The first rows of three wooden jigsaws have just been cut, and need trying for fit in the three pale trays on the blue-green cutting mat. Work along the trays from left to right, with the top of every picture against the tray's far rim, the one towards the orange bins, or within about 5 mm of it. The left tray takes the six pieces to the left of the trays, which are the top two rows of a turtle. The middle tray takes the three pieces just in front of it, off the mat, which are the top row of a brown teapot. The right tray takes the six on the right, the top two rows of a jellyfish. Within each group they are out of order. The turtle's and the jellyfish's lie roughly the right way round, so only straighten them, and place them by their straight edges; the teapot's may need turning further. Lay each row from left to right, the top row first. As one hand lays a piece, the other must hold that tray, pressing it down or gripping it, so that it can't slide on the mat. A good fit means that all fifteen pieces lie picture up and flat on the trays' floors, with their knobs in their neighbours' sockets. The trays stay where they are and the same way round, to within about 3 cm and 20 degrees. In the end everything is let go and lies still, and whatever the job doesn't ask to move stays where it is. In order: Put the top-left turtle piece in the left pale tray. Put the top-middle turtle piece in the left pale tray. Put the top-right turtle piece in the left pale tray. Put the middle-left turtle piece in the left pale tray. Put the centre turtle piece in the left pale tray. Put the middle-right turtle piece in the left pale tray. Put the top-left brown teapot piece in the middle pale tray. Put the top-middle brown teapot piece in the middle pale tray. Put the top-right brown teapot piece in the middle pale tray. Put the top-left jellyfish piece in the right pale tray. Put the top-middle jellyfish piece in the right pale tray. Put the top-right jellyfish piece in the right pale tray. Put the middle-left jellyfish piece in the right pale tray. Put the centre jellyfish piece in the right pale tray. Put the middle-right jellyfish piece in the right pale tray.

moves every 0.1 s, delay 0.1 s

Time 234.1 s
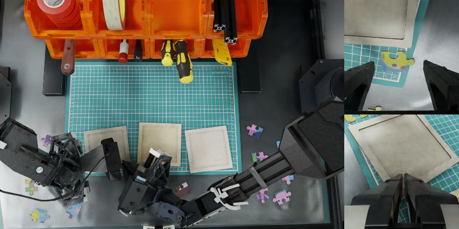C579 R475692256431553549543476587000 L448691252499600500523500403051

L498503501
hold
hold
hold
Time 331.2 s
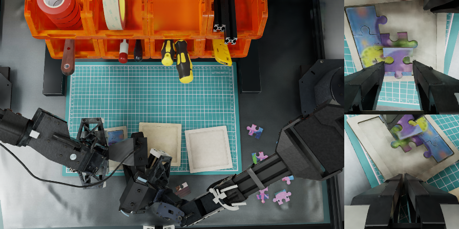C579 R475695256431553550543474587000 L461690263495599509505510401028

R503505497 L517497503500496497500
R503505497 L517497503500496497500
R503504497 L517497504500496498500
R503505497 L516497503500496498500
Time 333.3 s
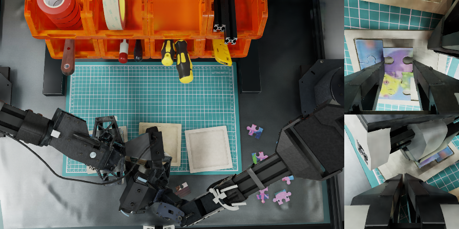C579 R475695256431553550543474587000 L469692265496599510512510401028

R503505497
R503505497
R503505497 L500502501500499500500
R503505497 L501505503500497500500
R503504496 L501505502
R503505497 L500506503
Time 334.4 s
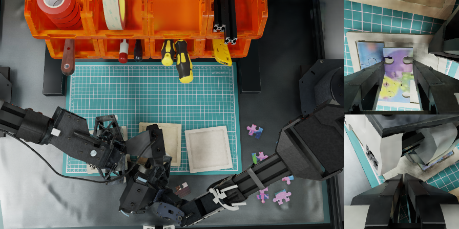C579 R475695256431553550543474587000 L470692265498600509515510402028

R503505497 L498508502
R503505497 L498507502
R503505497 L497508502
R503505497 L498505502
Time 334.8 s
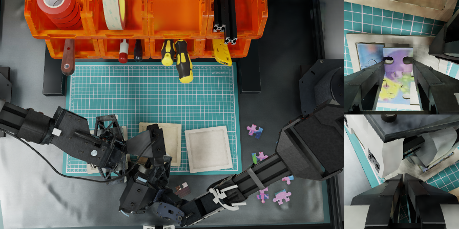C579 R475695256431553550543474587000 L470693265497600510515510402028

R503505497 L498504501
R503505497 L498502500
R503505497 L498502501
R503505497 L498501500
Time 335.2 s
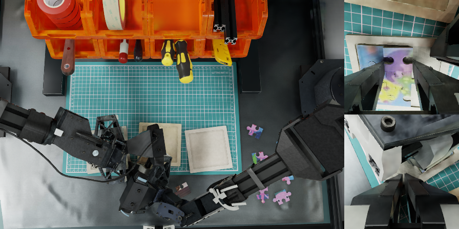C579 R475695256431553550543474587000 L469694265497599510515510402028

R503505497
R503505497
R503505497
R503504496
R503504496
R503505497
R503504496
R503505497
R503505497 L500497500
R503504497 L500494500
R503505497 L500494497
R503505497 L500494495
R503505497 L500495494
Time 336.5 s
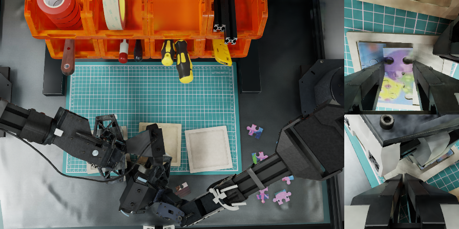C579 R475695256431553550543474587000 L469694266495599510515511402028

R503505497 L500495494
R503505497 L501497496
R503505497 L502497499
R503505497 L503497500
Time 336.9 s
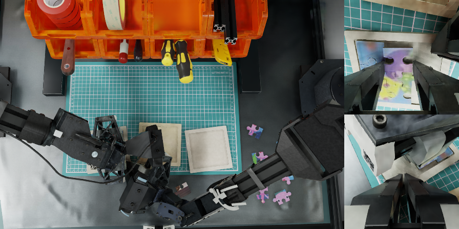C579 R475695256431553550543474587000 L469694265496599510514511402028

R503504497 L503498500
R503505497 L503498500
R503504497 L503498500
R503505497 L503499501
R503505497 L503499501
R503505497 L503500501
R503505497 L502500501
R503504497 L502500501
R503504496 L502500501
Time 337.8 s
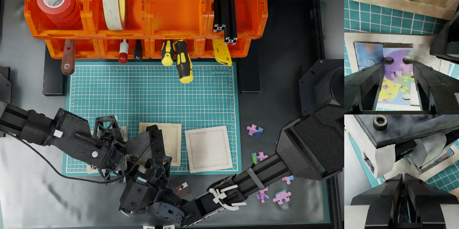C579 R475695256431553550543474587000 L469694265496599510515510402028

R503505497 L502500501
R503505497
R503505497
R503505497
R503505497
R503505497
R503504496
R503504496
R503504496
R503505497
R503505497
R503504496 L500498498
R503504496 L499498498
R503505497 L500495498
R503504497 L500492498
R503505497 L499492496
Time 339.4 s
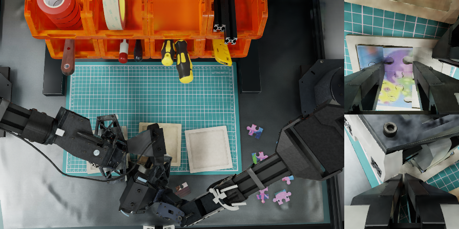C579 R475695256431553550543474587000 L470694266496599510515511402028

R503505497 L498493494
R503505497 L497495493
R503505497 L497495493
R503505497 L498497496
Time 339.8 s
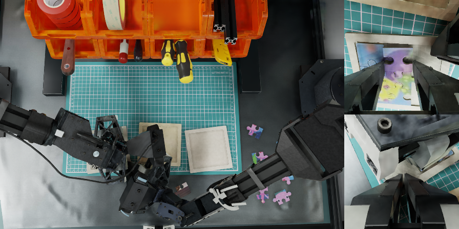C579 R475695256431553550543474587000 L469694265496599510514511402028

R503505497 L499497499
R503505497 L499498501
R503504497 L500498501
R503505497 L500498501
R503505497 L499498502
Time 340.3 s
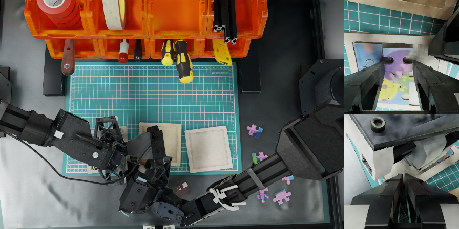C579 R475695256431553550543474587000 L469694265496599510514511402028

R503505497 L499499502
R503505497 L499500502
R503504496 L499500502
R503505497 L499500502
R503505497 L499500502
R503505497
R503504497 L498500501
R503504496
R503505497
R503505497 L498500501
R503504496
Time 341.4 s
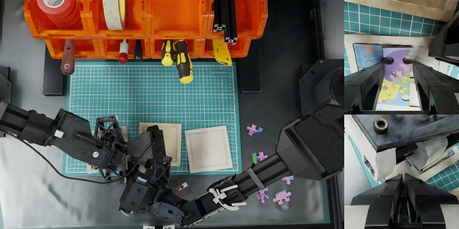C579 R475695256431553550543474587000 L469694265496599510514510402028

R503505497
R503505497
R503505497
R503505497
R503505497
R503504497
R503505497
R503505497 L500498500
R503505497 L501494500
R503505497 L500495498
R503505497 L500497496
R503504496 L500499495
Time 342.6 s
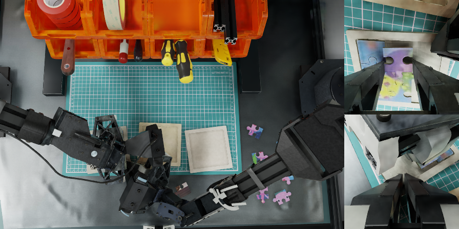C579 R475695256431553550543474587000 L469693265496599510515511402028

R503505497 L499499495
R503505497 L500500497
R503505497 L501502499
R503505497 L501502499
R503504496 L501502500
R503504497 L501502500
R503504496 L501502500
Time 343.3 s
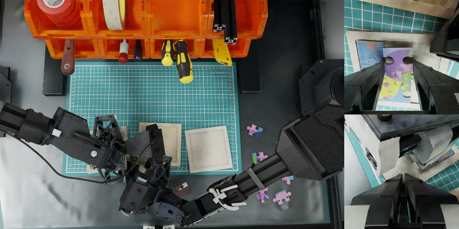C579 R475695256431553550543474587000 L469693265497599510515510402028

R503505497 L501503500
R503505497 L502503500
R503505497 L501504501
R503505497 L500505501
R503504496 L500505500
R503505497 L500505501
R503505497 L500505501
R503505497 L500504501
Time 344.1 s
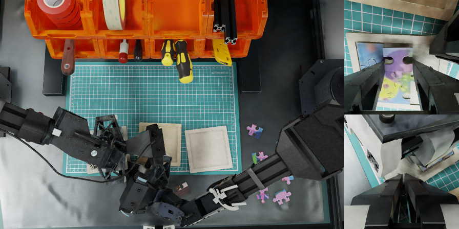C579 R475695256431553550543474587000 L470693265497599510515510402028

R503504497 L499503500
R503504496
R503505497
R503505497
R503505497
R503505497
R503504496
R503505497
R503505497
R503504496
R503504496 L500500500500501500509
